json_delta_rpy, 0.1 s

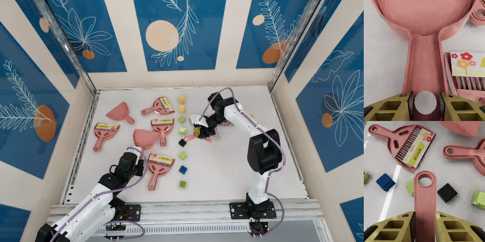R 318 -60 148, -18 68 -71, 98 20 -6, 17. L 224 224 65, 68 -13 -72, -20 -98 -1, 23. Camera -140 6 974, 55 0 -84, -2 -100 -1

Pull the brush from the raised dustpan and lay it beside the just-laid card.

{"right": {"position": {"x": 12.2, "y": -24.7, "z": -3.7}, "rotation": {"roll": 0.0, "pitch": 0.2, "yaw": -5.5}, "grip": 0.00}, "left": {"position": {"x": -1.0, "y": 0.2, "z": -10.9}, "rotation": {"roll": -0.1, "pitch": 0.6, "yaw": 0.3}, "grip": 0.00}}
